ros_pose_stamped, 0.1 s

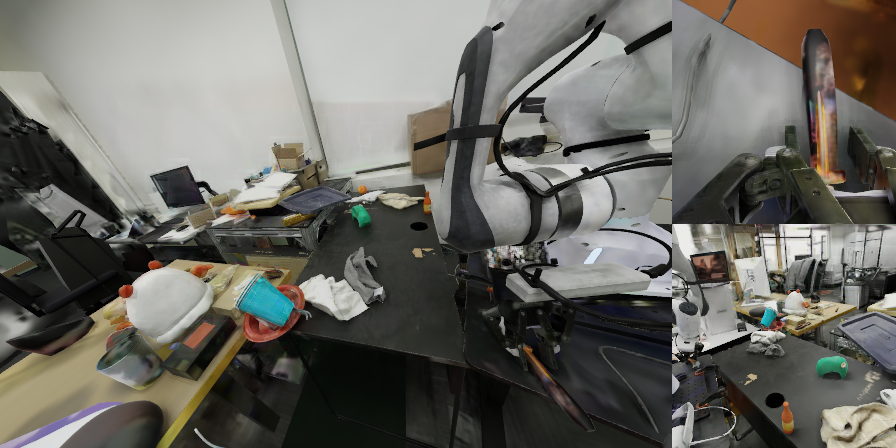R 98 256 31, -24 44 -87, 88 48 0, 40. Camera 227 539 463, 54 -70 -46, -84 -50 -22
pose: {position: {x: 0.0980, y: 0.2562, z: 0.0313}, orientation: {x: -0.494, y: -0.830, z: -0.131, w: 0.221}}
gripper: {position: 0.0397}

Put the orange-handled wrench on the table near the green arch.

pose: {position: {x: 0.0980, y: 0.2560, z: 0.0345}, orientation: {x: -0.494, y: -0.830, z: -0.131, w: 0.221}}
gripper: {position: 0.0400}
